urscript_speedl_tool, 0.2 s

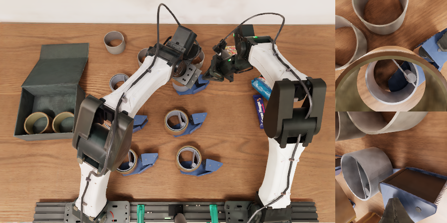R 147 712 390, -64 77 5, 76 64 -7, 0. L 59 670 385, 25 89 38, 82 1 -57, 86. Camera 777, 1 94 33, 100 -1 0

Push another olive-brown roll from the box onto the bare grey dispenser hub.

speedl(in_tool([0.003, 0.000, 0.000, 0.00, 0.00, 0.00]), a=5) # right
rq_move(255) # right
speedl(in_tool([-0.052, 0.008, 0.057, 0.01, -0.14, 0.00]), a=5) # left
rq_move(72) # left
